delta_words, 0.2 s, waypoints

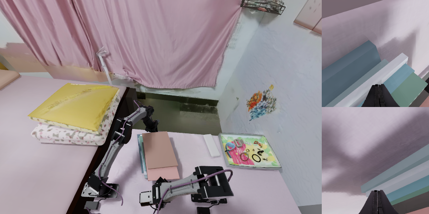R 54 863 170, 15 85 51, -78 -22 59, 0. L 0 880 508, 58 71 -41, 77 -64 -3, 0. Camera 924, 2 74 67, 100 -3 0

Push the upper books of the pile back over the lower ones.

R left 18 up 12 away 50 tipaway 6 tipleft 3 L right 3 up 2 near 5 tipleft 1
